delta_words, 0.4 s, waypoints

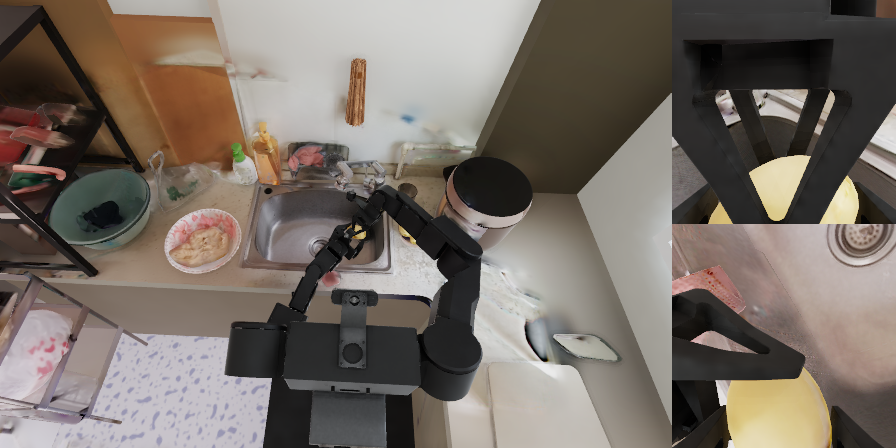R 92 1080 684, -45 86 -23, 51 46 72, 52. L 89 1088 679, 62 17 76, 73 22 -65, 69. Camera 1170, 1 84 55, 100 -1 0

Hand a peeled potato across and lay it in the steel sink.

R up 1 away 1 tipaway 0 open 15 L down 1 ccw 1 close 41
